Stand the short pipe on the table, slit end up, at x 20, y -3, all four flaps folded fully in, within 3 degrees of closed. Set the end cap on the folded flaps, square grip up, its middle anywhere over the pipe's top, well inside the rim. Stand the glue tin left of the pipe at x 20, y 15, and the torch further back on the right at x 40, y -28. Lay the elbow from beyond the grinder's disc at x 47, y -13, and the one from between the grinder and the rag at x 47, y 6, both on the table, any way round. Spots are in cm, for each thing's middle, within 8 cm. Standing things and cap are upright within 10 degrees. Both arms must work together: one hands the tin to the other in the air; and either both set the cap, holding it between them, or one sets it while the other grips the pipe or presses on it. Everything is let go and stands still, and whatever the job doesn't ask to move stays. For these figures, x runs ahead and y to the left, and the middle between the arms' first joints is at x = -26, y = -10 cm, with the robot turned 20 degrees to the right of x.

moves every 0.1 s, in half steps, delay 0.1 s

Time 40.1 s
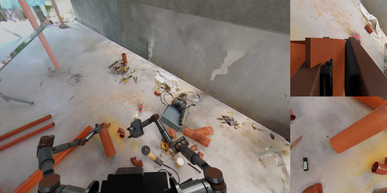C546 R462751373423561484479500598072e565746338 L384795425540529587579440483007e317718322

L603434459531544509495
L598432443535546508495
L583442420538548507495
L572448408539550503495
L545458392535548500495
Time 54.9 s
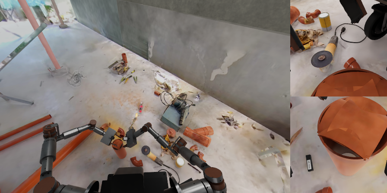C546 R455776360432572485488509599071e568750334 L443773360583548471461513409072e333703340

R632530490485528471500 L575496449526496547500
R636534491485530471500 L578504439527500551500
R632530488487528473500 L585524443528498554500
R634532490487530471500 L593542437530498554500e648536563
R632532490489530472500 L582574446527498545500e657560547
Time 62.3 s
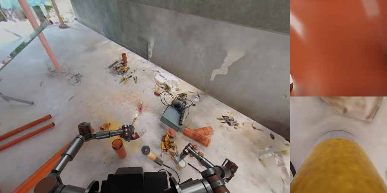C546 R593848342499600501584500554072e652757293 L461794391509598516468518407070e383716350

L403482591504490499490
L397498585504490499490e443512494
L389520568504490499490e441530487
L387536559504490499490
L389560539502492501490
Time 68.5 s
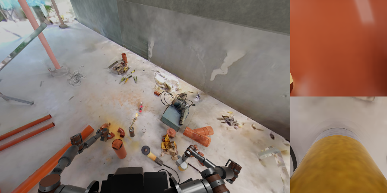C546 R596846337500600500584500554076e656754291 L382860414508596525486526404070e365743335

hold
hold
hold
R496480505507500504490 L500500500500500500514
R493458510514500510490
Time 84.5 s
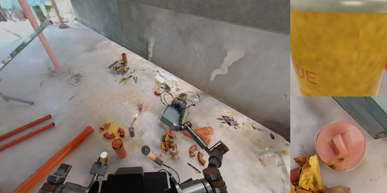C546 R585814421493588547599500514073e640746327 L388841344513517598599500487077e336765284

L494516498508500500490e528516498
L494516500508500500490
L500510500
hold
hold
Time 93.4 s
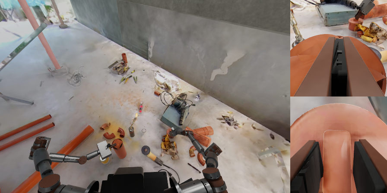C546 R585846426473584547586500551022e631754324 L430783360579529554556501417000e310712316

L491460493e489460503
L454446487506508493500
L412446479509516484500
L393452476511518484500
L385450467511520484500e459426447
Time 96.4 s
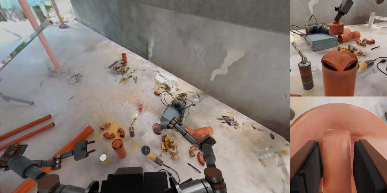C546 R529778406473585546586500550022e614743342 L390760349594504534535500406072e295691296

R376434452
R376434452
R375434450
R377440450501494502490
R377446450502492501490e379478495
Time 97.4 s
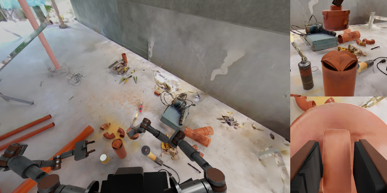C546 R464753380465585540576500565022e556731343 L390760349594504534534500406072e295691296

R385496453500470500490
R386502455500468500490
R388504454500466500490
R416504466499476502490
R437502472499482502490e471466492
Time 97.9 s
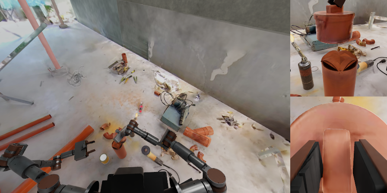C546 R435753369455584530555500583022e540723337 L390760349594504534534500406072e295691296

R467502484500490500490e489476503
R497500497
R500498500
hold
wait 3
L518512501499494502460
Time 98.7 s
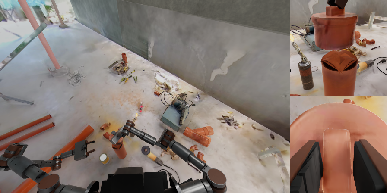C546 R431754367454584528551500586022e537720337 L390760349594504534534500406072e296692297

L539524503498488501460
L558534502498484501460
Re509486513 L572544502497482503464
R502510499e513490514 L577546501495480503480
R505520495 L577546501495480505500
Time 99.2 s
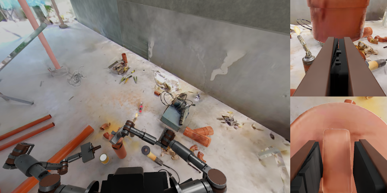C546 R431753366453584528551500586022e538719338 L404770350586508550550501413000e299702301

R504524495 L577546501495480503500
R503524497 L576548505495478503500
R502524499 L565546506496486501500
R502522499e511496512 L547544511498490501500e545556534
R501522498e511492513 L530536511e535536531
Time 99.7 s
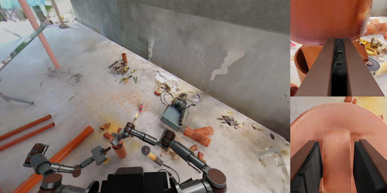C546 R432760366453584528551500586022e539722338 L422783352577513563563500423000e307720308

R501520502 L518528509
R502512501 L506518508
R500504500 L502514501
R500502500 L501514498
L500510500
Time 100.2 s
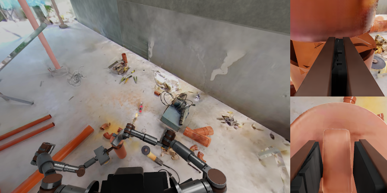C546 R432763366453584528551500586022e541721339 L424788354577512563563501423000e312725311

Re507486512 L500506500
Re505486512
hold
hold
hold
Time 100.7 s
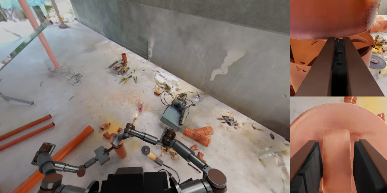C546 R432763366453584528551500586022e541720340 L424788354577512563563501423000e312725311

hold
hold
hold
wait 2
R499500504 L495500495
R498498506 L493500490
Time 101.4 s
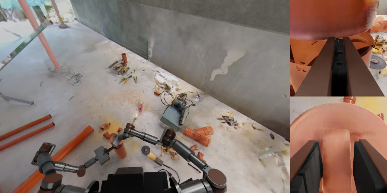C546 R432763366453584528551500586022e541720340 L424788354577512563563501423000e313727310

L496490493503486497500
L499478498505472495500
L511486497504464493500
L524494496506460493500
Re504486509 L522500496504468495500
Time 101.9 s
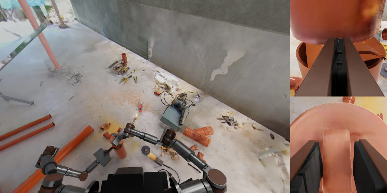C546 R432763367454584528552500586022e541719340 L424785353558506582582502442000e317736308

Re505484510 L518504495502478494500e547554497
L511506497503490497500e529526506
L504508499
L500508500
L500510500
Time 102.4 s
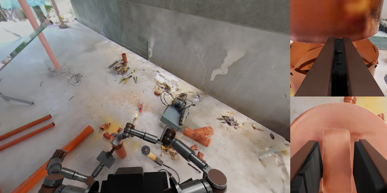C546 R431763366453584528551500586022e541718341 L427786352550503587587500450000e326747306

L500508500
L500508500
Re502488507 L500506500
Re502488507
hold
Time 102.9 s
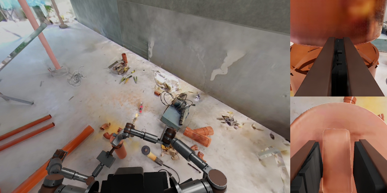C546 R432763367453584528551500586022e542716342 L427786353550501587587499450000e326747306

hold
hold
hold
hold
hold
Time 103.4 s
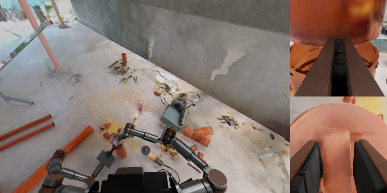C546 R432763367453584528551500586022e542716342 L427786353550501587587499450000e326747306

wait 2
R500508500
R500512500
R500514500
R500514500
R500508500
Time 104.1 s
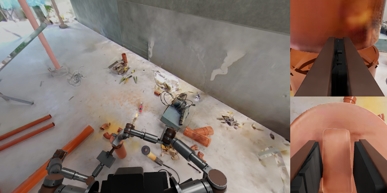C546 R431764367453584528551500586022e542717342 L427786353550501587587499450000e326747306

hold
hold
hold
R500502500500500500524
R500502500500500500524
R501502498500500500514
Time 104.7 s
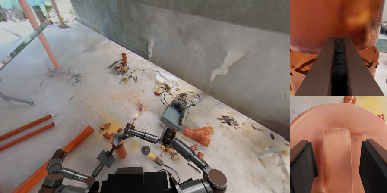C546 R431765367453584528551500586045e542717342 L427786353550501587587499450000e326747306

hold
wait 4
R502478499
R505456497
R512436493
R517424490
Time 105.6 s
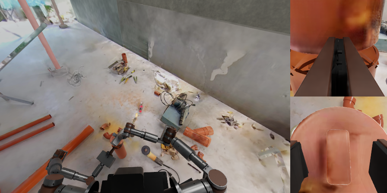C546 R433757365453584528551500586045e543714344 L427786353550501587587499450000e325747306

R527410487 L493486488
R534404483 L486470475
R532402482 L473468451
R532404482 L460470430e471480485
R527422485 L455472423e471480485
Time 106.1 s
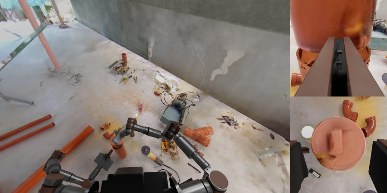C546 R441733360453584528551500586045e545704348 L422781343549503587587500451000e321745303

R520442489 L457472423
R509468496 L465480440
R502492501 L475486456
Re505488504 L488492476
Re505488504 L498498493
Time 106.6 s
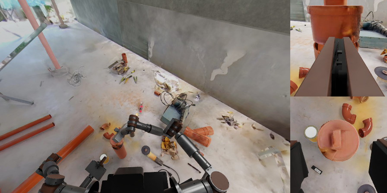C546 R444725359453584528551500586045e547699350 L414776329550503587587500450000e316742299

Le504498509
Le504498509
hold
hold
hold
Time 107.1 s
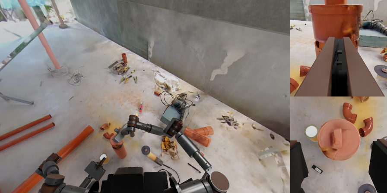C546 R444725359453584528551500586045e547698350 L413776328550504587587500450000e315742299

hold
hold
hold
hold
hold
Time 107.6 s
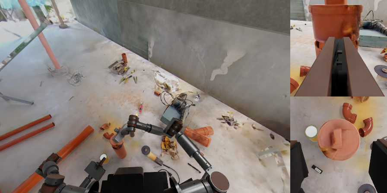C546 R444725359453584528551500586045e547698350 L413776328550504587587500450000e315742299

hold
hold
hold
hold
hold
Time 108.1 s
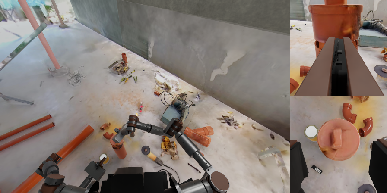C546 R444725359453583528551500586045e547698350 L413776328550504587587500450000e315742299

done
